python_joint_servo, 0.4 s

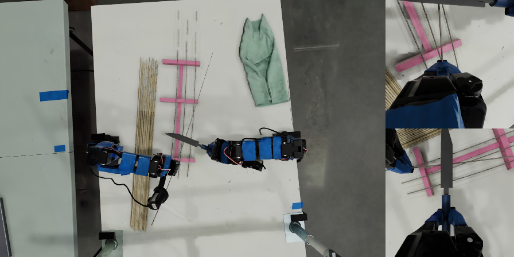R joints 2 11 -19 78 -111, 1 -48 109, 0 34 -94, 92 -38 -14, 15. L joints 11 4 3 63 -7, -56 64 83, -6 -34 -94, -36 -87 34, 2. Camera 27 24 809, 6 -1 -100, -2 -100 1
right.servo_j([0.031, 0.200, -0.329, 1.362, -1.946])
right.gripper.move(0.015)
left.servo_j([0.192, 0.075, 0.059, 1.101, -0.122])
left.gripper.move(0.002)

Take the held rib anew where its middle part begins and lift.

right.servo_j([-0.063, 0.461, -0.698, 1.467, -2.012])
right.gripper.move(0.000)
left.servo_j([0.192, 0.083, 0.059, 1.099, -0.121])
left.gripper.move(0.000)
